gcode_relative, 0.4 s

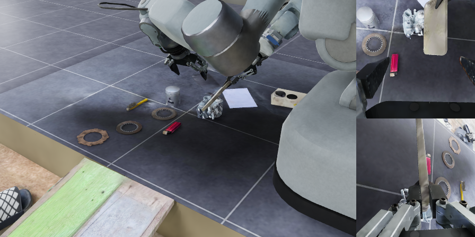R 330 -50 153, 38 66 -64, 78 14 61, 10. L 365 112 238, 3 -58 -81, -99 -10 4, 94. Camera -247 1051 734, 50 -71 -50, -82 -58 0

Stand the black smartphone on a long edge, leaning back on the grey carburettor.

T1 G91 G1 X-6.1 Y-15.9 Z-16.9 A1.9 B15.1 C-3.7 S0.0
T2 G91 G1 X0.0 Y0.0 Z0.0 A0.0 B0.0 C0.0 S95.2
